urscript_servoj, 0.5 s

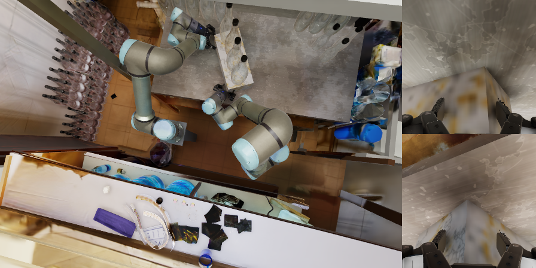R joints 138 -72 133 -168 -129 64, 343 5 56, 61 -26 -75, 38 93 -1, 71. L joints 81 -50 96 -139 -143 87, 632 138 55, -9 -79 -60, 99 -11 0, 71. Camera -26 -5 1282, 4 11 -99, 19 -98 -10
servoj([2.4024, -1.2529, 2.3255, -2.9285, -2.2511, 1.1243]) # right
rq_move(49) # right
servoj([1.4138, -0.8674, 1.6678, -2.4269, -2.4976, 1.5184]) # left
rq_move(47) # left

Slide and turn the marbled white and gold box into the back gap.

servoj([2.3537, -1.2673, 2.3802, -3.0538, -2.2218, 1.0063]) # right
rq_move(50) # right
servoj([1.4049, -0.8722, 1.6981, -2.5146, -2.4939, 1.4333]) # left
rq_move(49) # left
